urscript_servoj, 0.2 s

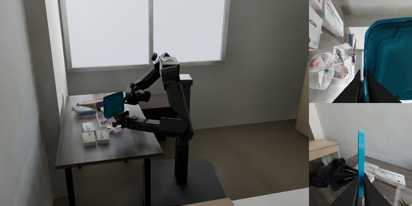R joints -44 11 99 -124 -21 -64 25, 418 132 203, 69 73 0, 73 -69 0, 8. L joints -11 -49 -16 115 131 -5 -14, 466 204 130, 73 -69 0, 0 0 100, 11. Torso joints 100. Base. Camera 298 1878 829, -5 -94 -34, -100 5 0
servoj([-0.7765, 0.1833, 1.7359, -2.1571, -0.3669, -1.1136, 0.4287]) # right
rq_move(236) # right
servoj([-0.1950, -0.8550, -0.2799, 2.0055, 2.2937, -0.0792, -0.2512]) # left
rq_move(227) # left
set_torso([0.100])
set_base([0.000, 0.000, 0.0000])

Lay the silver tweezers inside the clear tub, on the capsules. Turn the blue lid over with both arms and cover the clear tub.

rq_move(255) # right
servoj([-0.2626, -0.8783, -0.2447, 2.0062, 2.3004, -0.1427, -0.2635]) # left
rq_move(226) # left
set_base([0.000, 0.000, -0.0016])
